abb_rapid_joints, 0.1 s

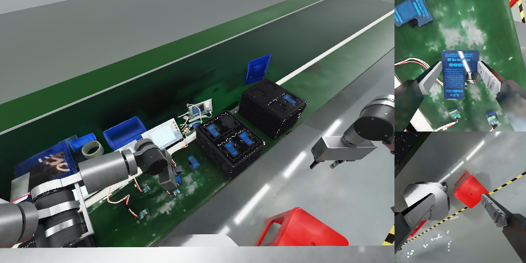R joints 142 -62 41 89 55 -107 -138, 408 -451 239, 0 0 -100, 1 -100 0, 67. L joints -118 -107 151 -47 -23 62 22, 439 98 65, 6 -25 -97, -97 -23 0, 50. Torso joints 33. Base. Camera 83 -1 848, 63 0 -78, -1 -100 -1
T_ROB_R: MoveAbsJ [142.4,-61.7,41.0,88.8,55.3,-106.7,-137.6], vmax, fine, tool0;
T_ROB_R: g_MoveTo 67.3;
T_ROB_L: MoveAbsJ [-118.3,-106.7,151.0,-47.0,-23.4,61.8,22.1], vmax, fine, tool0;
T_ROB_L: g_MoveTo 50.2;
Set_torso [32.8];
Set_base [0.0,0.0,0.0];

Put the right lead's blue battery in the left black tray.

T_ROB_R: g_MoveTo 67.1;
T_ROB_L: g_MoveTo 35.5;
Set_base [3.0,0.4,1.1];
